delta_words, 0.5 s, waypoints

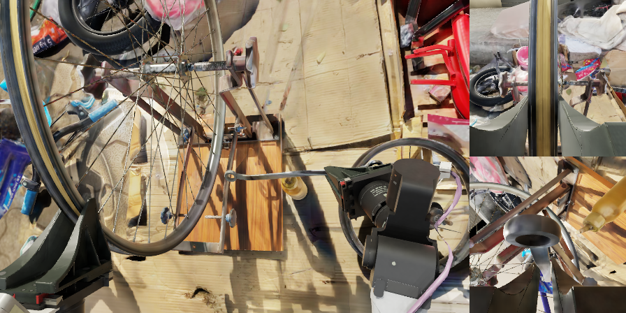R -16 693 119, -35 67 66, 2 71 -71, 12. L -309 375 34, 5 -23 97, 100 3 -4, 28. Camera 958, -28 94 22, 96 28 0

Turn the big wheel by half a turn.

R tipaway 0 close 12 L right 4 up 2 away 1 cw 1 open 56
